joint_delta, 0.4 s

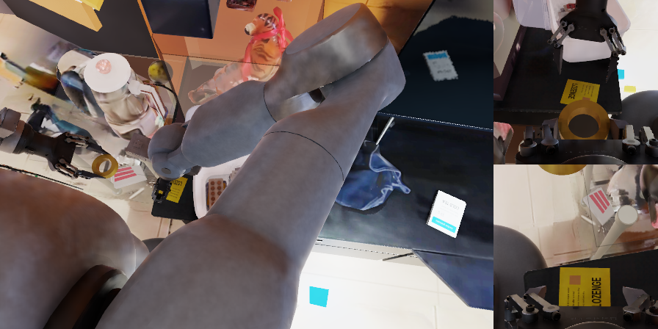R joints 19 74 -105 103 78 -28 15, 275 35 62, 2 29 -96, 100 -7 0, 90. L joints -1 -11 85 -109 -34 -5 23, 259 173 142, 10 -68 -73, -99 -15 0, 60. Camera 60 -241 908, 35 8 -93, 23 -97 0

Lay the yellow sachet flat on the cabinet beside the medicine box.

R556498494558550496522501 L500500500500500500500492
